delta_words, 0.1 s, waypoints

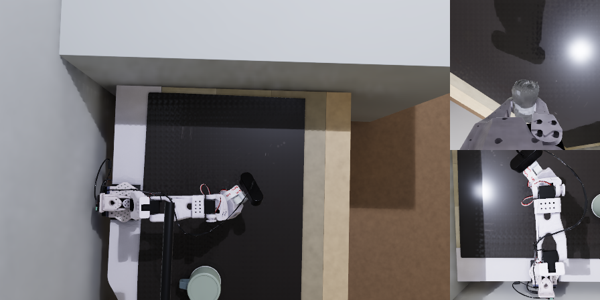R 37 1299 -68, 44 90 1, -55 26 80, 24. Camera 1394, 0 100 5, 100 0 0

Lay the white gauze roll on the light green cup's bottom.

R left 14 up 27 near 95 cw 17 tipright 2 close 10
